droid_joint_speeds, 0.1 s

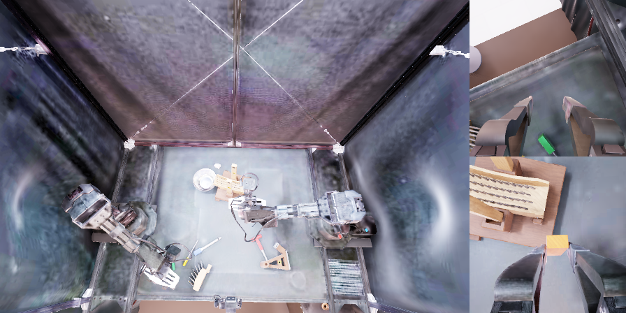R joints 2 12 5 -33 78 103, 95 -62 143, 52 -4 -85, -4 -100 2, 19. L joints -39 -3 43 -26 48 -89, -251 294 64, -31 13 -94, 41 91 -1, 35. Camera -165 3 1142, 42 -1 -91, 1 -100 1

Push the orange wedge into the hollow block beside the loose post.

[0.12, 0.36, -0.39, -0.46, 0.25, 0.60, 0.91, 0.00, 0.01, 0.00, 0.00, 0.00, 0.00, 0.43]
